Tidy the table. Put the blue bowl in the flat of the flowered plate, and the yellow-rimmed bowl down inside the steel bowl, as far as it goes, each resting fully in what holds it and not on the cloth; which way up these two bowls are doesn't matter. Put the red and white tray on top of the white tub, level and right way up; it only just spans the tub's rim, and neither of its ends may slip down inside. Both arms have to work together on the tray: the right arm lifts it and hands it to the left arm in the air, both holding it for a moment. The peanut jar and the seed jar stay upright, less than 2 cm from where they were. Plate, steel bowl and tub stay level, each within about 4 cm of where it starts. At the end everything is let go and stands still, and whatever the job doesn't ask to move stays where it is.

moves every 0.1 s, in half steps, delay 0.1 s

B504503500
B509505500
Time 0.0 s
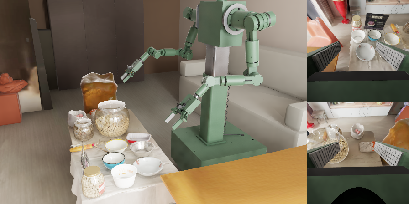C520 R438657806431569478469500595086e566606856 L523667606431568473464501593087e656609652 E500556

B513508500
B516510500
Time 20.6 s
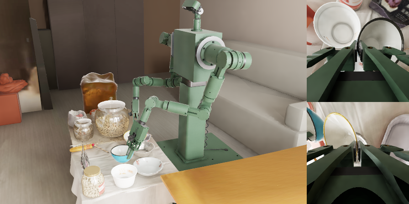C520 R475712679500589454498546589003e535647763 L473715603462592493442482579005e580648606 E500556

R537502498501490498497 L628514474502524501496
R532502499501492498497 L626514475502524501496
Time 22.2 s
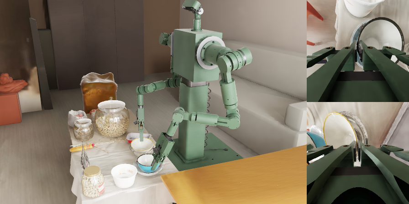C520 R484728678504589455491545589003e537648766 L502730597461592503459480589005e611652595 E500556

R499504502
hold
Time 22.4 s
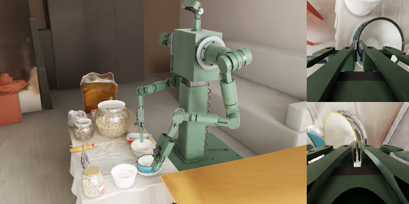C520 R484728678504589456491545589003e537648766 L502730597461592503459480589005e611652595 E500556

hold
R500500500499500502514 L500502500502500501518
R500500500499500502511 L500502500502502501518
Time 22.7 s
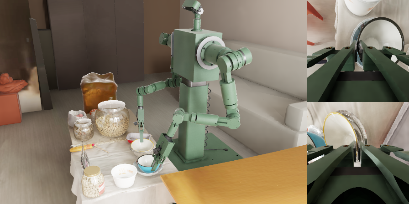C520 R483728678504589455491545589003e537648766 L502730597461592504459479589006e611652595 E500556

R501502503500500500510 L501500498500502500516
L498500499500500500505
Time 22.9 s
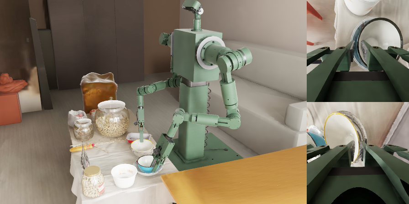C520 R484728678504589455491545589013e538648766 L502730597461592504460479589021e612652594 E500556

hold
hold
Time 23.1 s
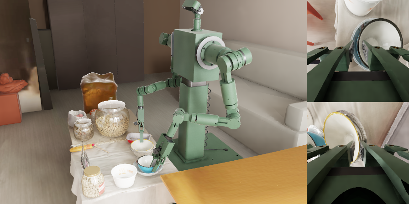C520 R483728679504589455491545589013e538648766 L502730597461592504460479589021e611652594 E500556

hold
R499476515 L505488498
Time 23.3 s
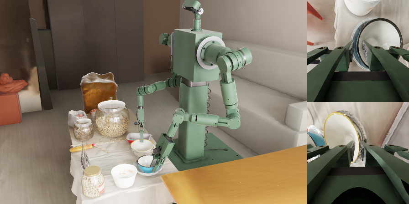C520 R484728679504589455491545589013e538648766 L502730597461592504460479589021e612652594 E500556

R499452527 L511476498
R498456559504510508500 L515464499
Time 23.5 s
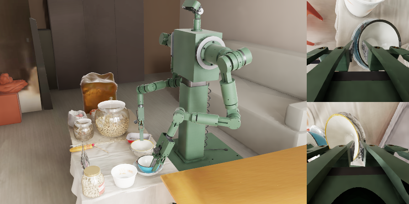C520 R483723681504589455491545589013e540648768 L503727597461592504460479589021e612652594 E500556

R499468589506520517500 L517456500
R506488611508524520500 L512448502
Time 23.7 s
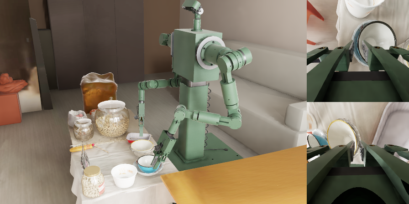C520 R482719691494590458494542591013e548648773 L505722597461592504460479589021e613652594 E500556

R508500624509528522500 L508442503
R509514627508530524509 L498438506500500500509
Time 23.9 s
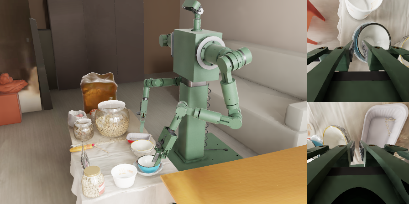C520 R482718704481590462501539592013e560646781 L506716597461592504460479589021e613652594 E500556

R511524626508530524509 L492438505500500500509
R511524602508522518512 L490452505499500502509
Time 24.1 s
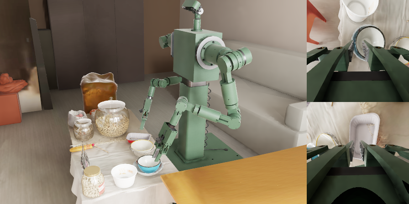C520 R482720717468589467508537593019e571642788 L506709598462592504460480589027e611652595 E500556

R511520574507516511507 L492466504499500502505
R505512538504508506505 L497484503
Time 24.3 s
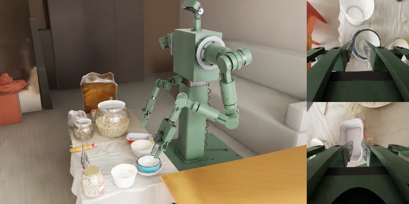C520 R483722726462588471512535593024e578639791 L505706598461592504460480589030e609652595 E500556

R505506508
hold
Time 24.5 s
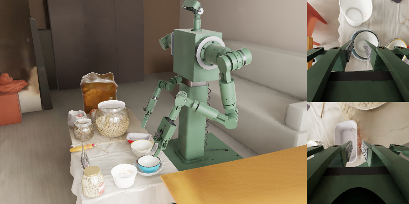C520 R484723727461588472512535593025e580638792 L504705598461592504460480589030e608653595 E500556

hold
hold
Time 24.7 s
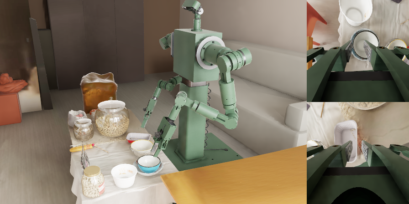C520 R484723727461588472512535593025e580638792 L504705598461592504460479589030e608653595 E500556

R495522492
R485544482498502499500
R478558479
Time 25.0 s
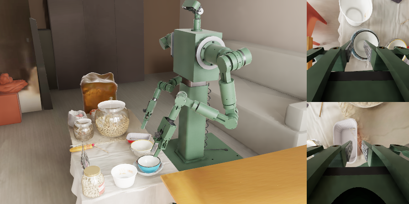C520 R482728725461588472513535593025e578639791 L504705598461592504460479589030e608653595 E500556

R474564478
R476550483
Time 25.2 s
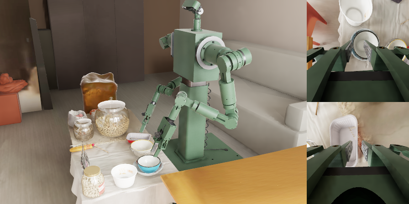C520 R480735723461588472513535593025e575641789 L504705598461592504460479589030e608653595 E500556

R483534488
R492518493500500500475
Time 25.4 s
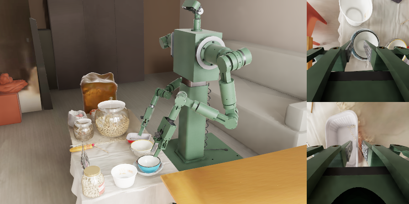C520 R478738721461588472513535593025e572643788 L504705598461592504460479589030e608653595 E500556

R496504499500500500475
R500500500500500500485
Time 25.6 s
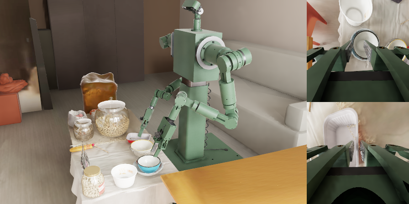C520 R478739721461588472513535593005e571643788 L504705598461592504460479589030e608653595 E500556

hold
hold
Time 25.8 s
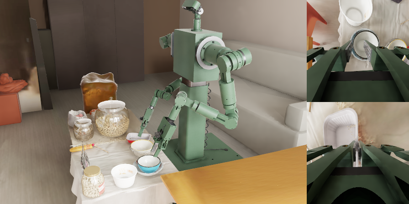C520 R478739721461588472513535593005e572643788 L504705598461592504460479589030e608653595 E500556

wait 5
R500474500
R500446500
R499410497 L493496512502502501500
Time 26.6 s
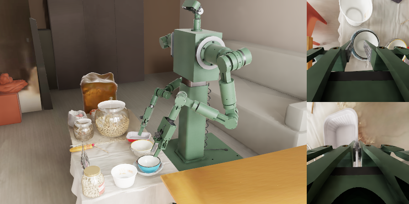C520 R478733721461588472513535593005e573642787 L504705598461592504460479589030e608653595 E500556

R497384497 L486490527504502499500
R493394468498494499496 L473482550506506500500
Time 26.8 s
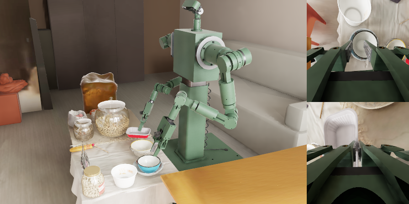C520 R478721721462588472513535593005e573642786 L503704601461592505461478589030e606653596 E500556

R488412440498490499496 L460476569508508501500
R477446406497482501496 L455472577508508501500
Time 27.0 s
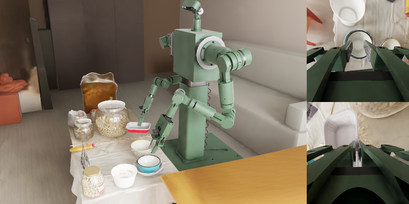C520 R477711715464588471509535593005e571643782 L499702609461592509464475590030e601653598 E500556

R472476379497474501496 L454468581508508501500
R469488374499472502496 L454468581510510502500
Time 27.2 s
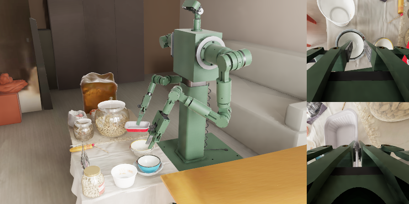C520 R474709703467588467500535593005e563645775 L494698617462591513466473590030e595652601 E500556

R469490374499472502496 L454468581510510502500
R470490376498472499496 L457470578508508501500
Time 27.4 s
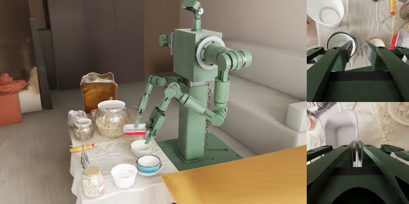C520 R471708689470588463490536593005e554646769 L490695626462591518470469590030e589651604 E500556

R470490378498474499496 L458470574508508501500
R477492406499480502496 L469478555506506500500
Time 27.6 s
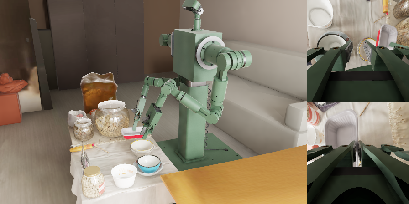C520 R468708676475588460481536591005e545646762 L485692634463590522473466590030e584649607 E500556

R483494434499486502496e437496479 L478484537504504501500
R491498467500494500496e461500496 L489494519
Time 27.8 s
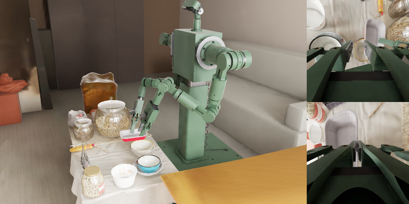C520 R467707668477588458476537590005e539645759 L483690638463590524474465590030e581648609 E500556

R493500495 L496498505
hold
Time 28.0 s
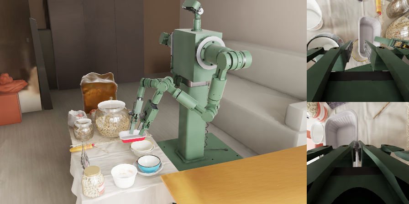C520 R466707668476588458475536590005e536645759 L482690639462589524474465590030e580648609 E500556

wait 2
L489526507
L476550515503500499500
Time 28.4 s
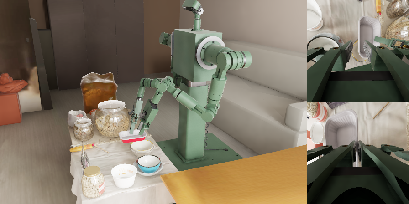C520 R466707668476588458475536590005e536645759 L481692640462589525475464590030e580648609 E500556

L472566519
L469574521
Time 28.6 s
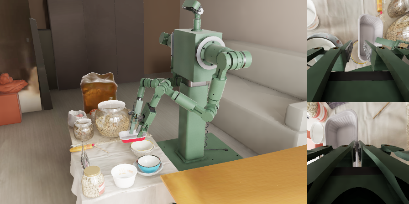C520 R466707668476588458475536590005e536645759 L478699642463589526474464589030e580648609 E500556

L477560515
L486542510
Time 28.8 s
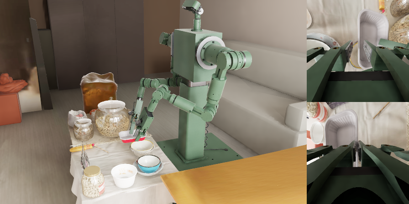C520 R466707668476588458475536590005e536645759 L475706644463589525474464589030e579648609 E500556

L492520505500498500470
L497504501500498500470
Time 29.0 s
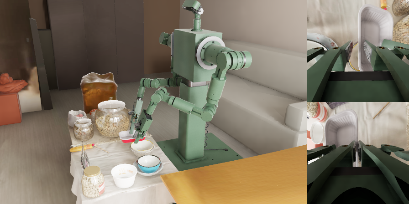C520 R466707668476588458475536590005e536645759 L474708644463589525474464589020e579648610 E500556

L500500500500500500480
hold
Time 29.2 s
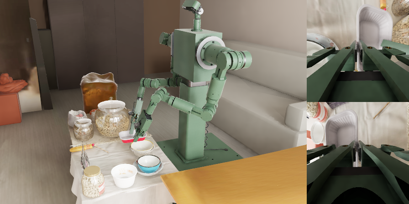C520 R466707667477588458475537590005e536645759 L474708645462589526474463589005e579648610 E500556

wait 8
R499500502500500500526
R499500502500500500526
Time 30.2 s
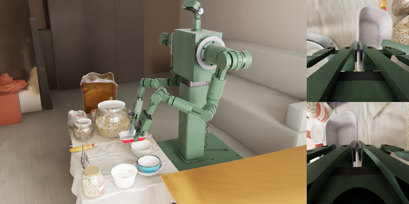C520 R466706667476588458475537590007e536645759 L474708645463589526474463589005e579648610 E500556

R500502500500500500523
R500502500500498500506
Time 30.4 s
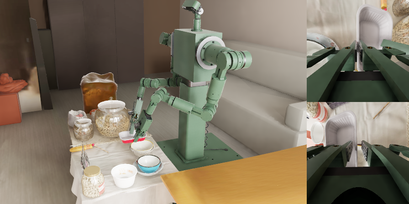C520 R466707667476588458475536590029e536645759 L474708644463589525473464589005e579648610 E500556

hold
hold
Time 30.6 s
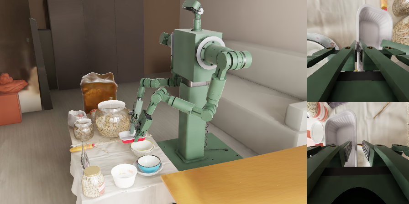C520 R466707668477588458475536590029e536645759 L474708644463589525473464589005e579648610 E500556

hold
R507478511
R511456521
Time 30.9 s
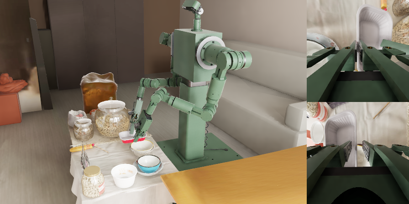C520 R467705669477588458475536590029e537645759 L474708644463589525473464589005e579648610 E500556

R513448539
R514444554
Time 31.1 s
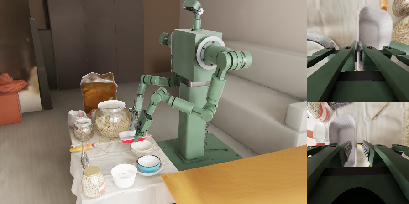C520 R468699673477588458475536590029e538646760 L474708644463589525473464589005e579648610 E500556

R507452579e511516546 L499504480
R502462599e508518558 L497506463500498500496
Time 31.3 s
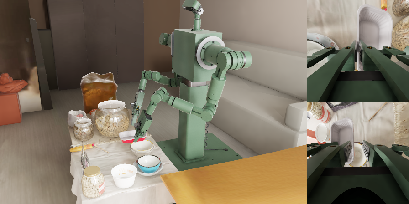C520 R469693681477588458475537590029e540647765 L474709643463589525474464589005e579648609 E500556

R500472583 L493508427500494500496
R501482560 L491510401500494500496
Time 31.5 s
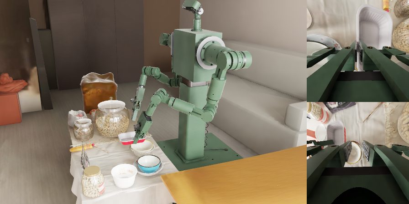C520 R469690690477588458475536590029e541648769 L473709636462589525472463589005e579648605 E500556

R502492530 L490512388500494500496
R499500508 L489512385500492500496
